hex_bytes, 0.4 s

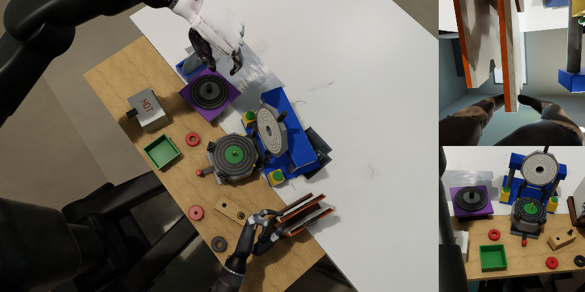R 151 769 29, 91 15 38, -37 -7 93, 12, tips -19 89 179, -20 123 190, -27 87 128, -44 92 126, -64 97 121. L -1 540 312, -3 96 -28, 97 -4 -23, 29, tips -2 102 164, -4 155 169, 13 111 115, 30 104 112, 46 110 111. Camera 917, -1 96 27, 100 1 0

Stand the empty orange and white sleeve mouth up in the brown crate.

80581E7F6800800800FFF800800800800800800800800800800800800800800800800800800800800800A08800800800800800800800800800800800800800800800
